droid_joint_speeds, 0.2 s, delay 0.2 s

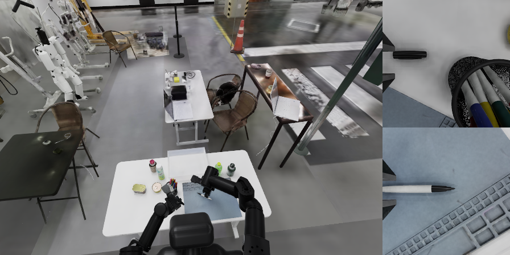R joints -74 -21 95 -71 -54 73 21, 484 -131 60, 0 0 -100, 87 -49 1, 24. L joints -12 14 -26 -99 102 28 90, 412 98 64, 21 -2 -98, 55 -82 14, 29. Camera -85 -9 1349, 70 -2 -71, -4 -100 -2

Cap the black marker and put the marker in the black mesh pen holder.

[-0.02, 0.00, 0.03, 0.01, -0.03, -0.02, -0.01, 0.76, 0.00, -0.01, 0.00, -0.01, 0.00, -0.01, 0.00, 0.73]
